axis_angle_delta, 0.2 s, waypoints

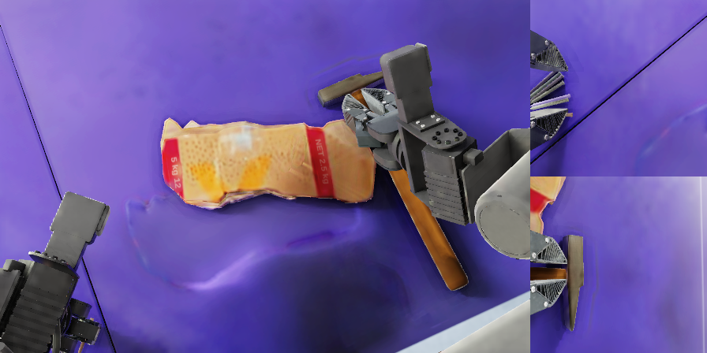R 448 -226 22, 72 -1 -70, -1 -100 0, 19. L 329 245 19, 11 12 -99, -65 -74 -17, 45. Camera 152 52 847, 29 -13 -95, -40 -92 0

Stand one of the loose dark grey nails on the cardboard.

right gripper: 0.0
left position: 0.0 -0.6 -0.1; rotation: 0.11 0.93 -0.35 0.1; gripper: 4.5
